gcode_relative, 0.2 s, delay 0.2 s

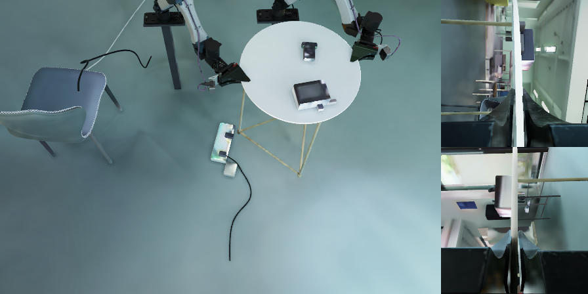R 500 100 758, 76 64 -5, -5 -2 -100, 7. L 409 559 753, 95 -33 -1, 3 5 100, 8. Camera 1505 10 2195, -44 -1 -90, 2 100 -2

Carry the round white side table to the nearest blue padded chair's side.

T1 G91 G1 X0.7 Y0.5 Z-6.1 A-0.7 B1.2 C0.0 S0.0
T2 G91 G1 X-0.1 Y0.5 Z0.5 A0.1 B0.2 C0.1 S0.0
